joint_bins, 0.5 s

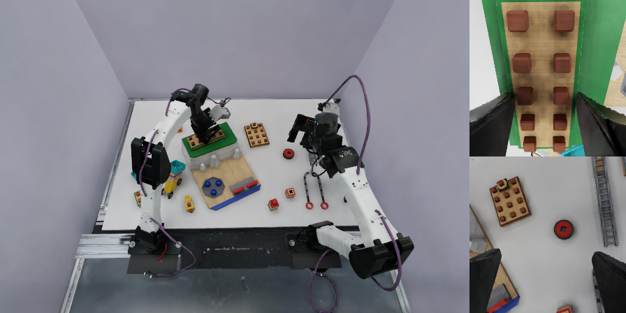R joints 13 63 66 -36 13 21, 321 -252 270, 86 -2 -50, -14 -97 -19, 90. L joints -19 124 119 -68 15 41, 420 127 132, 16 -34 -93, -90 -44 0, 63. Camera -173 14 950, 51 -2 -86, -1 -100 1

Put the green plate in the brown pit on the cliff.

128 128 128 128 128 128 254 128 127 126 130 128 128 141
